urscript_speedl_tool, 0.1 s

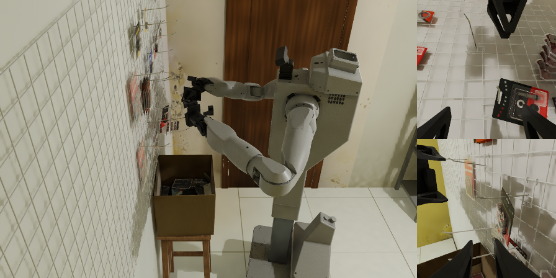R -125 966 1769, -43 -1 -90, -90 1 43, 22. L -109 924 1615, -49 4 87, 5 100 -2, 69. Base. Camera 2355, 0 56 83, 100 0 0

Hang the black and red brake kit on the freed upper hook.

halt
